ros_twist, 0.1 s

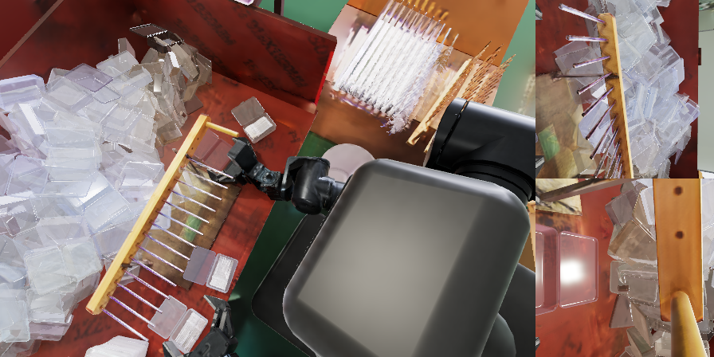R 447 -125 25, 93 -4 -37, -5 -100 0, 106. L 254 223 160, 95 -13 -29, -13 -99 1, 107. Camera 171 38 798, 15 -22 -96, -83 -55 0

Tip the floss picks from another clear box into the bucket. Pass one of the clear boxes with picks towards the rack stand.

right_twist: {linear: {x: -0.079, y: -0.054, z: 0.095}, angular: {x: 0.13, y: 0.03, z: -0.29}}
right_gripper: {position: 0.106}
left_twist: {linear: {x: 0.028, y: -0.052, z: -0.170}, angular: {x: -0.09, y: 0.59, z: 0.45}}
left_gripper: {position: 0.107}
